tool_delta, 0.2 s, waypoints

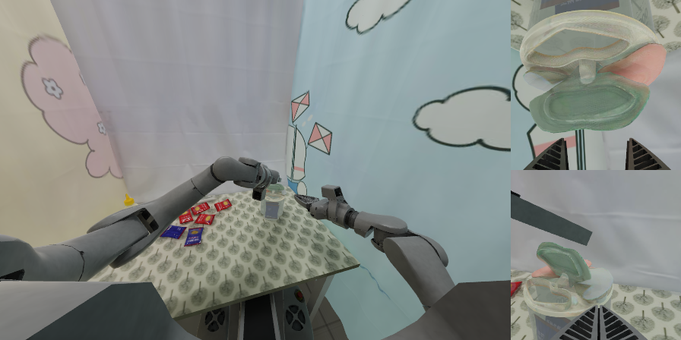R 205 411 544, -47 29 83, 87 0 49, 0. L 105 365 637, 37 49 79, -90 0 43, 52. Base. Camera 588, 1 45 89, 100 -2 0

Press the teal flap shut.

R500500500500499501500 L506499507500500500495 B500500500
